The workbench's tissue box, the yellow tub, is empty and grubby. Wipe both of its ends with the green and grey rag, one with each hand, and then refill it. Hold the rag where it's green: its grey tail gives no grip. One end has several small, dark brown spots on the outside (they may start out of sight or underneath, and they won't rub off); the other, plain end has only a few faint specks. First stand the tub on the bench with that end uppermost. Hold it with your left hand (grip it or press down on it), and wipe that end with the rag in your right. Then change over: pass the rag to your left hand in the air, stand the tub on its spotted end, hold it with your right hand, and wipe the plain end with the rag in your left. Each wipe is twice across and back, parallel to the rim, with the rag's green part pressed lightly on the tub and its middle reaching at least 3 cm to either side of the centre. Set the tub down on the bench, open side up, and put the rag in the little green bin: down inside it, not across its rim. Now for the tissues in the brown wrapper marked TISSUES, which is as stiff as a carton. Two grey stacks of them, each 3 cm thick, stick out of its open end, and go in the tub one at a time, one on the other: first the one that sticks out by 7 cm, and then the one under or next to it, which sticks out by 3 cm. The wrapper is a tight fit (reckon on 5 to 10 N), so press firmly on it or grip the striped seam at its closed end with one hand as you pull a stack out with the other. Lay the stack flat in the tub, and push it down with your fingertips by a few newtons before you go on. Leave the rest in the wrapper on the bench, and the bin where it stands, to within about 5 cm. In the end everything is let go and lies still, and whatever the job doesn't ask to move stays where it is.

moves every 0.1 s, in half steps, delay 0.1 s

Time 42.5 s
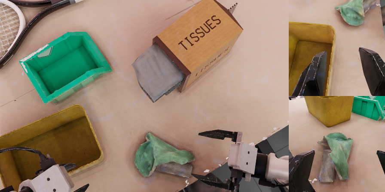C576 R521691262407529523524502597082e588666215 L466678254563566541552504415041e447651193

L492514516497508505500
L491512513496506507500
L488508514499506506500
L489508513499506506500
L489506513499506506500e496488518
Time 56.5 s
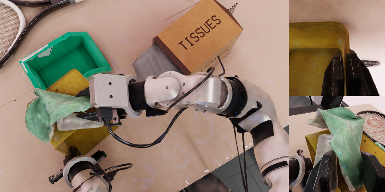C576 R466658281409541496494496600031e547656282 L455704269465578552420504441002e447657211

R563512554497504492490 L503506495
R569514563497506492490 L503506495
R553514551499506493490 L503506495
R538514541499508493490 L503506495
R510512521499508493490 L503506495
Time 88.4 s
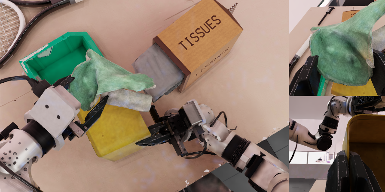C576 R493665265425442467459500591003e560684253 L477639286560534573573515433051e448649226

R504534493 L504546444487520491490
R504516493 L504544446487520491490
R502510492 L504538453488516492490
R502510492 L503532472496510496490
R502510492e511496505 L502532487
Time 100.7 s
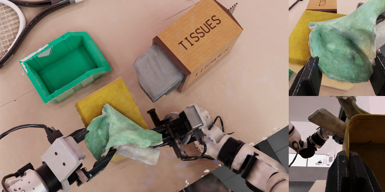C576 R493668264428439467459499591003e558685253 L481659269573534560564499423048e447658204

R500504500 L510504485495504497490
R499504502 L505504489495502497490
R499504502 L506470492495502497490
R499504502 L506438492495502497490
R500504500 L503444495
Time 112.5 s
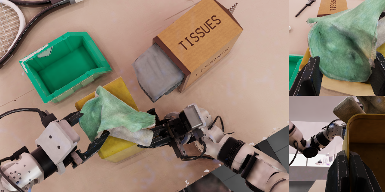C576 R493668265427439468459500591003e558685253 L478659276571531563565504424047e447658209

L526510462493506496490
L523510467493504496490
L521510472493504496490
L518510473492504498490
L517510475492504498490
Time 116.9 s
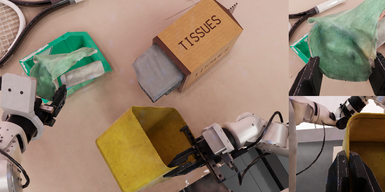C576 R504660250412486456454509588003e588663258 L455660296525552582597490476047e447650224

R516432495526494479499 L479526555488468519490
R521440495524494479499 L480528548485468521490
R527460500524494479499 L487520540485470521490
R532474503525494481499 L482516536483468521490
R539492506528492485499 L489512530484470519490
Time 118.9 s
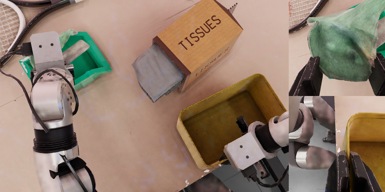C576 R537689257443577472456500590003e599640248 L449677310469577555595521525047e466644248

R488512501505496507499
R489510499503496508499
R488506501503496508499
R488504501503496508499
R488504501503496508499
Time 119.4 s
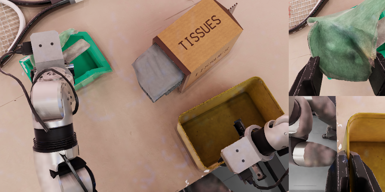C576 R537694257444578473455498589003e598638250 L449677310469577556595520524047e466644248

R492508498502498505499
R495504497
Re496490507
Re497490505
hold
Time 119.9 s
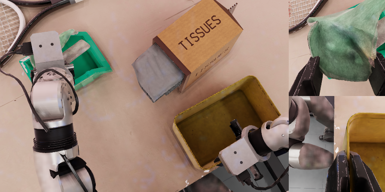C576 R535695257442577474453494588003e597638252 L449677310469577555595521524047e466644248

hold
hold
R501500498496502500534 L501522503503500495490
R503500499496502500534 L503546504504500488490
R494492499498498504524 L504554506506500483490
R490488497499498506506 L504546511506500483490
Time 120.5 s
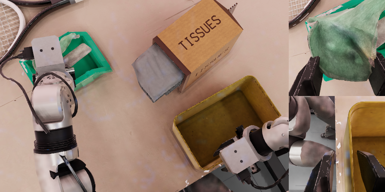C576 R537697257444578474455497589032e597637252 L450683310472579555596516525047e465647248

R499468502 L503540508504500487490
R508454506 L499538506503500490490
R511448510 L500532504504500493490
R506466510 L498518504
R505472507 L498514504502500496490
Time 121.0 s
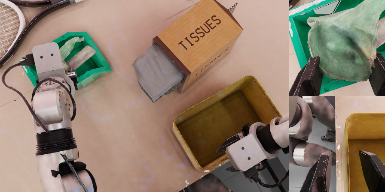C576 R538690258442577473455497589035e599638247 L450692311480579557597506525047e466650247

R507474504 L500514504502502496490
R507474504 L499514502502500496490
R505478503 L501510503
R505482503 L500512500499500497490
R505482503 L500514500500500496490
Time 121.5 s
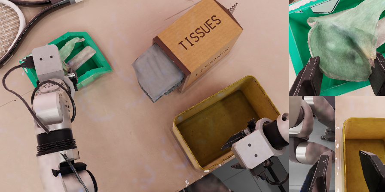C576 R539685259442577474454496589035e600638245 L450694312482579559597503525047e466651247

R505482503e501488494 L501516498
R505482503e500488496 L500512500
R503486504 L501510498
R499490506 L501508498
R500498504 L501506498
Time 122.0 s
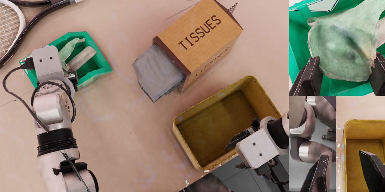C576 R540682259443577473454497589035e600637244 L450696312483579559597501525047e466651247

L501506498
hold
hold
hold
hold
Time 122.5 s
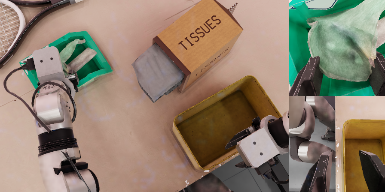C576 R540682259442577473454496589035e600637243 L450696311483579559597501525047e467651247

hold
hold
R512492526507506513465 L500498500501500498521
R528484552515512523465 L500498500501500498521
R527488549516510521479 L502500501501502498517
R522498555516506521500
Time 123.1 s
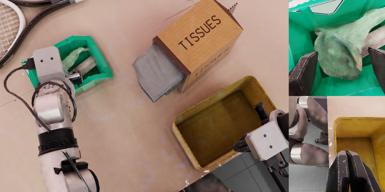C576 R542680264434572480460488591001e600640241 L451696312484579559597501525065e467651247

R517506564519504525500
R516508557514504521500
R509512558514502516500
R503514566516502517500
R503512557513502513500
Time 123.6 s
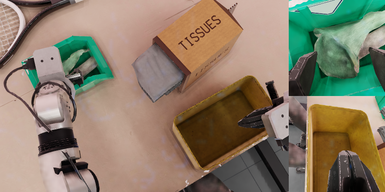C576 R544681278422561490466471589000e600646243 L451696312485579559597501524066e466651247

R503508548511502505500 L498470490
R499500547512500499500 L502442483
R496494556514500498500 L515420483
R499498542510500498500 L519440489
R498492548510500494500 L520440492504506500500
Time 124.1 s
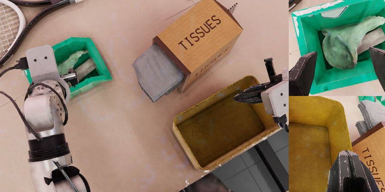C576 R543681289418557497469461587000e597649251 L449689309482579558597503526066e463650245

R495482560513500488500 L522430500511512505500
R495480555513500488500 L521436504511512505500
R496484556510504485500 L520460514514516512500
R496480563511504483500 L521478526519522516500
R495478555513504484500 L517488524518520513500
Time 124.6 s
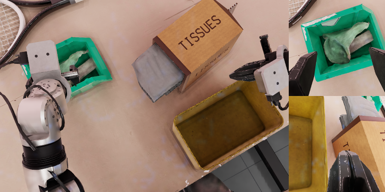C576 R540677302421561502466454582000e592649260 L452678309482575564598507518066e461649244

R496490556510508480500 L515494528519520516500
R492490565510512476500 L518498531521522517500
R491488558510510480500 L513496527519518516500
R493498559507514477500 L515496523521520517500
R488500568509518473500 L519498521521522520500
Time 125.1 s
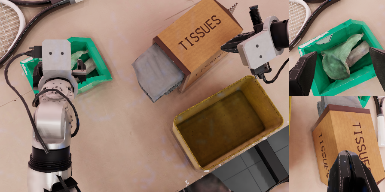C576 R537673314428569510464451579000e586647270 L455678313484565574598517506066e460652242

R486492560511516479500 L516498517519520516500
R489504562509520473500 L521494517521520517500
R486504569511524470500e449478535 L522494513521522520500
R485496562510520476500e455476531 L520496510517518515500
R505506534504514482500 L525492508521522517500
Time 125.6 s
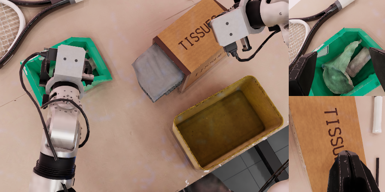C576 R531673328444580522464452580000e575646278 L458679316488552584595532494066e458657238

R509504513502508492500 L526494506523524521500
R504490506 L532494503528530525500
R499484506506502501500 L533490501528530525500
R499484506506500501500 L533490496528530525500
R501484507506500501500 L536490495530530526500
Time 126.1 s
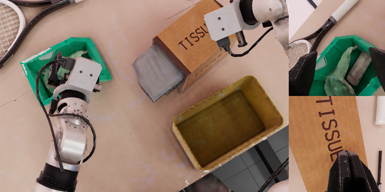C576 R532675331449583524465455582000e573644280 L463681316497538593585549483066e456660233

R500486504 L538492492530530526500
R498490504 L537490489530530526500
R499492502 L536490487530530526500
R499496502 L534490486528530525500
L534492486528530525500
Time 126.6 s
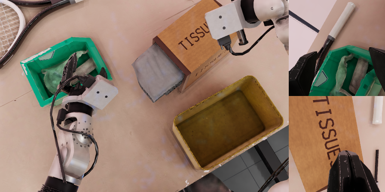C576 R532674331449582526465453581000e573644280 L470681313513521597568569476066e454663227

Re503488499 L530494484528530525500
Re503488499 L531496482528530525500
R499504497 L529498481525528526500
R499508497 L531498482525528526500
R501502498 L529500481526528524500
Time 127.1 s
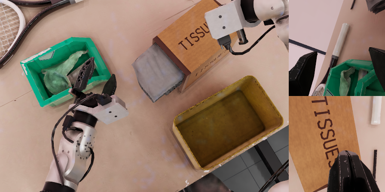C576 R532673332449582527465452581000e573642280 L477681310531508595549584476066e454664225

L529500481526530524500
L531498482526530524500
L531496482526530524500
L530500479524530523500
L520496487516520513500
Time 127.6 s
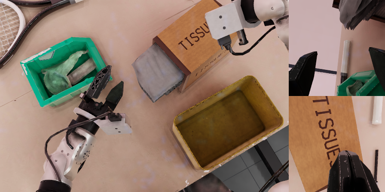C576 R532674331449582526465453581000e573642280 L484683305553500585523596485066e454664227

L516496490514516512500
L516494490514516512500
L518494491516518513500
L511494496511510505500
L508496497509508504500
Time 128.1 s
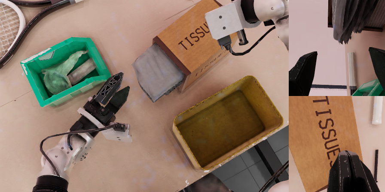C576 R532674331449582526465453581000e573642280 L488684302565500576510599492066e455662229

L509494496511510505500
L512494495513512509500
L514494494513512509500
L509494496509508504500
L504492500506504501500
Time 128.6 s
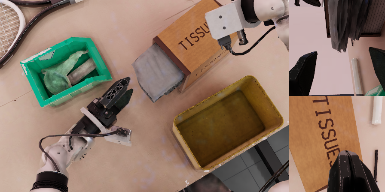C576 R532674331449582526465453581000e573642280 L491684301572500570501600498066e455662231

L500490504
L499490506
L499490506
L498490504
L498490504
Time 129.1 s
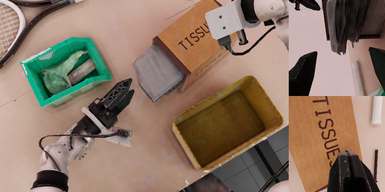C576 R532674331449582526465453581000e573642280 L492685300574501568499600500066e455662231

L498490504
L499494502
hold
hold
hold
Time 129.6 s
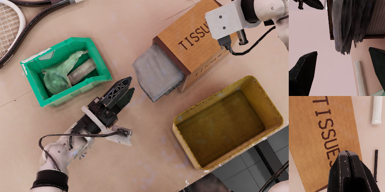C576 R532674331449582526465453581000e573642279 L492683301573498568501600501066e456662231

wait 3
R499516502 L513502515500500500494
R499526502 L523502525500500500494
R497534501 L529502532
R500526500 L514502521
R499522502 L513500518
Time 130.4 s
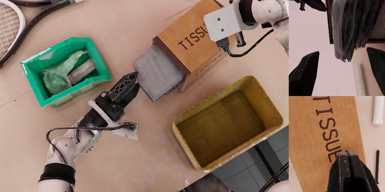C576 R532677332449582526466452581000e573644279 L495683304574498568502600501061e458662234

R502522501 L512500517
R502524501 L516500517
R504522502 L513500515
R502520501 L513500513
R503522499 L513500513501498503500
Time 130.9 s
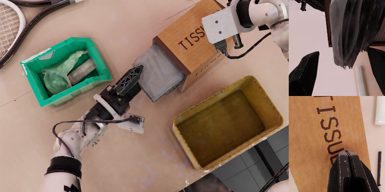C576 R531679332448581527466452581000e573645279 L498683307573498568502600501061e461663237

R503526499 L513500515
R504526497 L510498512
R504526496495500497500 L508498506
R505526494495500497500
R505524494493500496500 L504498502
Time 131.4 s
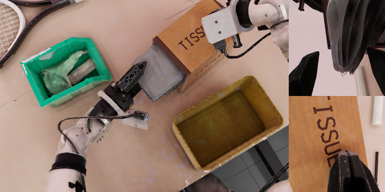C576 R531679333447580528466449579000e573645279 L500684309572498569501600501061e463663239

R505524494493500496500 L504498502
R505526494494500495500 L505496503
R505524494494500495500 L504498502
R505522494494500495500
R505522494494500495500
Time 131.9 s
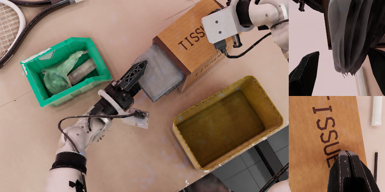C576 R530679333446579528466449579000e573645279 L500683310572498569501600502061e463663239

R505522494494500495500
R505522494494500495500
R505522494494500495500
R505522494494500495500
R505522494494500495500
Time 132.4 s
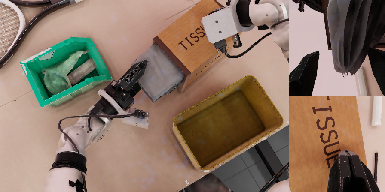C576 R530679333446579528466449579000e573645280 L500683310572499569501600501061e463662239

R505522494494500495500 L500500500500500500460
R505522494494500495500 L500500500500500500460
R505522494494502495500 L500500500500500500460
R505522494496502496500 L500500500500500500473
R505522494496502496500 L500500500500500500480
